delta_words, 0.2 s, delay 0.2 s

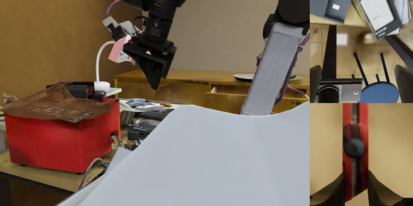R 573 267 1320, -41 70 59, 79 -6 61, 22. L 7 96 646, -28 93 24, 27 -17 95, 86. Camera 321, 0 24 97, 100 0 0

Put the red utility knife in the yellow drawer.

R down 90 near 2 tipnear 3 cw 1 tipleft 2 close 22 L right 0 open 1
